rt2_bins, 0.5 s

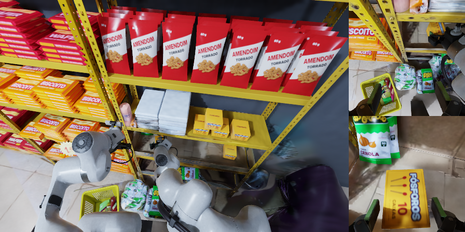R 579 189 96, 74 17 -65, 22 -97 0, 87. L 351 360 404, 49 0 -87, -1 -100 -1, 90. Camera -62 54 1146, 66 3 -75, 8 -100 3

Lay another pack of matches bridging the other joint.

0 123 127 137 130 120 128 178 128 128 128 128 128 128 2
